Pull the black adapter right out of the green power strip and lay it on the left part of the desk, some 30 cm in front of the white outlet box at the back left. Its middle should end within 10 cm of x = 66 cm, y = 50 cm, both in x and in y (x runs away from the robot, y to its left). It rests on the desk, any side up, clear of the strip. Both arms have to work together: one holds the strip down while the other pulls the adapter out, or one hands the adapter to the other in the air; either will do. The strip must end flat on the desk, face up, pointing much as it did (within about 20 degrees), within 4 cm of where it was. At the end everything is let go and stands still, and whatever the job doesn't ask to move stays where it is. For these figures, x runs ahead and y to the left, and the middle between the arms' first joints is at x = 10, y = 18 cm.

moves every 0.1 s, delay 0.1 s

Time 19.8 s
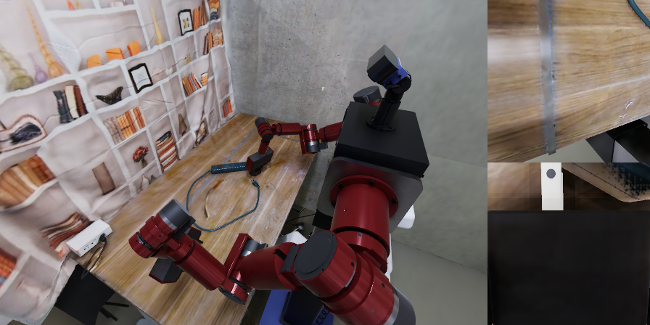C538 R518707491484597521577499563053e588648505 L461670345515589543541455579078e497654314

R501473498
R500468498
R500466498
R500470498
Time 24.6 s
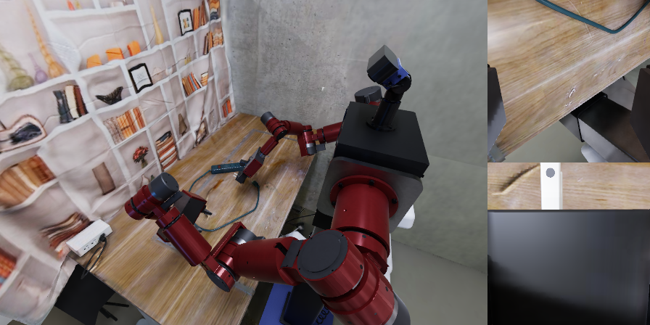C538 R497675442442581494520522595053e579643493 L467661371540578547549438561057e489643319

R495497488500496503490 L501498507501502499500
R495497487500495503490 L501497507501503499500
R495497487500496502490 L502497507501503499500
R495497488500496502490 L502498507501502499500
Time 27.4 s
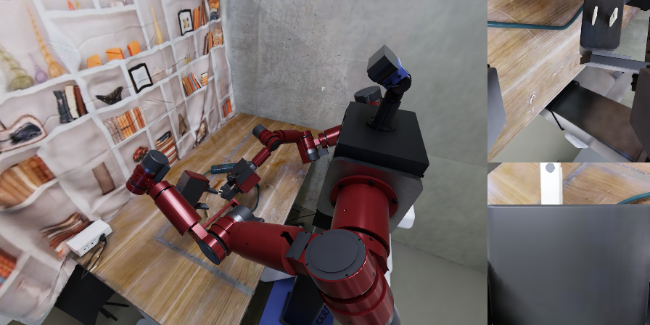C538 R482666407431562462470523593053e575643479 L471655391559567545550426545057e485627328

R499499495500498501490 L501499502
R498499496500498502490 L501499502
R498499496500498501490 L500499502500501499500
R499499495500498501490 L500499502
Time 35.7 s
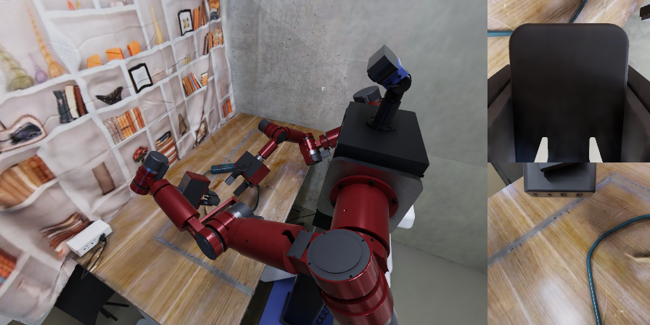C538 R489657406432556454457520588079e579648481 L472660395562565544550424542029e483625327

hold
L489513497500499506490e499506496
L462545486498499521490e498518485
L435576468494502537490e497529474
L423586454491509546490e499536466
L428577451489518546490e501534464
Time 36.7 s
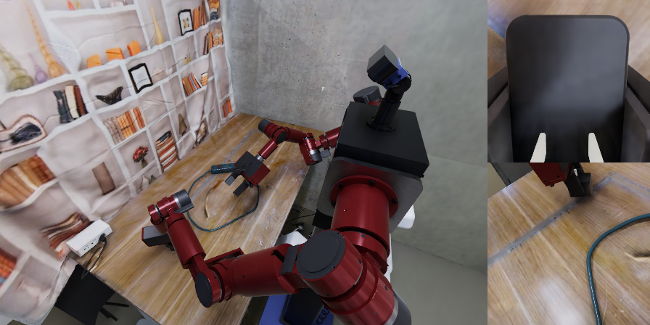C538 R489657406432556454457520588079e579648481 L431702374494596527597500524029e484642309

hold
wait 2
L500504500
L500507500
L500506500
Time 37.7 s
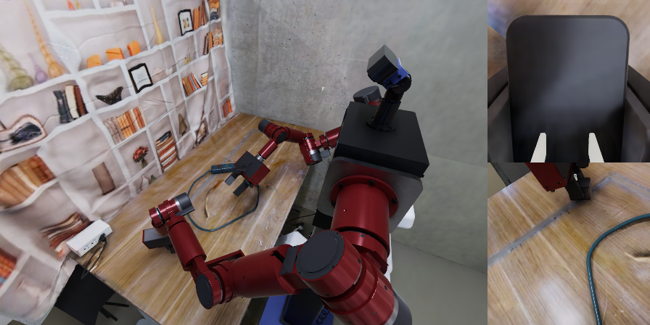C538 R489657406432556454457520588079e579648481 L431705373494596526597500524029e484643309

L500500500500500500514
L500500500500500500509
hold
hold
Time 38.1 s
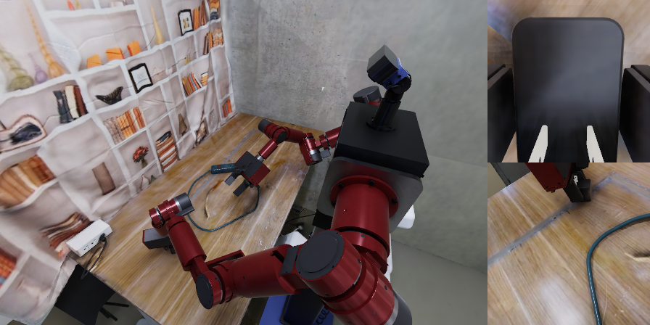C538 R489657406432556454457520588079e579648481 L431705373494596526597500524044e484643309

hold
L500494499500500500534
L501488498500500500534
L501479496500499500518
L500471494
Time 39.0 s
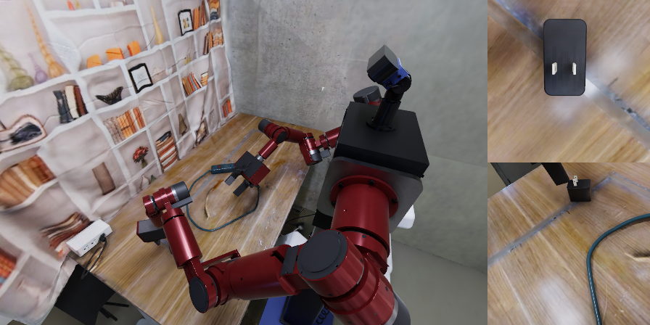C538 R489657406432556454457520588079e579648481 L433685370494596526597499524078e481639306

L500486497
L499497499
hold
hold
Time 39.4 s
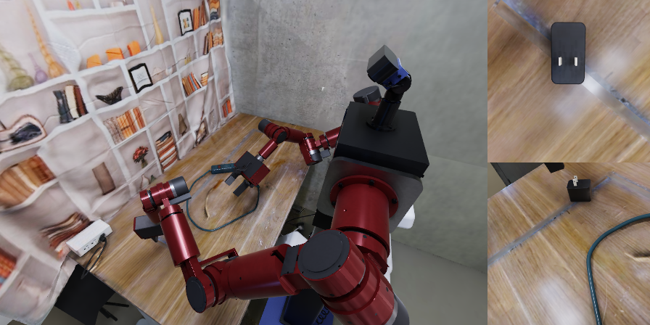C538 R489657406432556454457520588079e579648481 L433682369494596526597500524078e480637305

hold
hold
hold
hold
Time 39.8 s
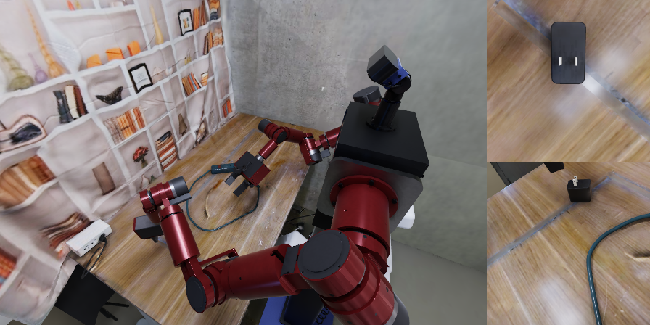C538 R489657406432556454457520588079e579648481 L433682369494596526597500524078e480637305

hold
hold
hold
hold
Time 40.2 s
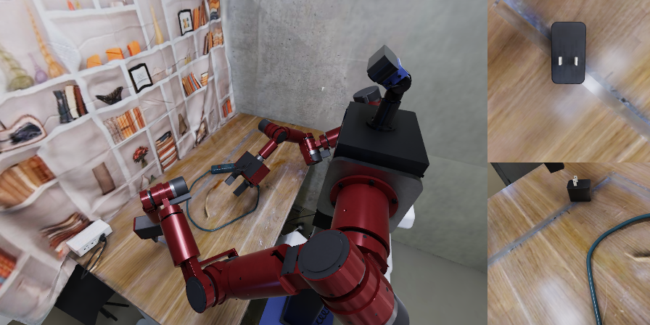C538 R489657406432556454457520588079e579648481 L432682369494596526597500524078e480637305

hold
hold
hold
hold
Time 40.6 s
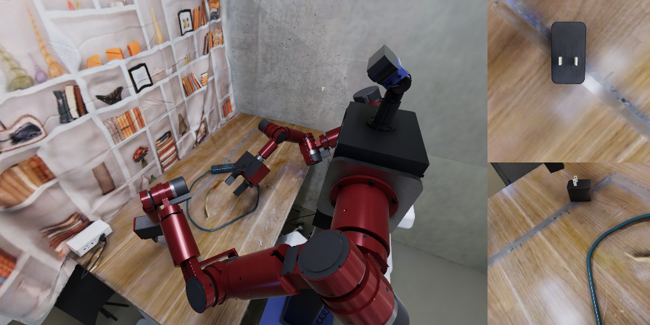C538 R489657406432556454457520588079e579648481 L432682369494596526597500524078e480637305

done
